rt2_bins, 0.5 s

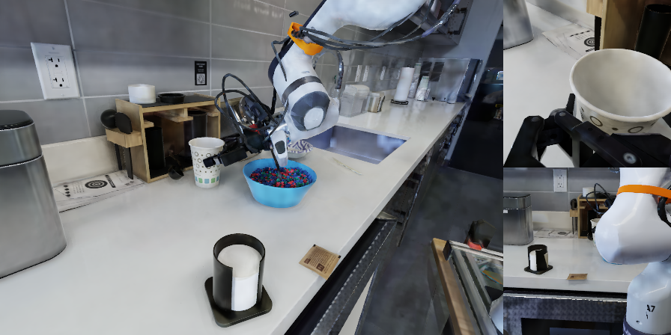R 694 -29 72, 79 48 -38, 52 -85 0, 88. Camera 337 483 311, 37 -84 -39, -90 -42 6

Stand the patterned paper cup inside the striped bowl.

0 128 128 128 128 128 128 0
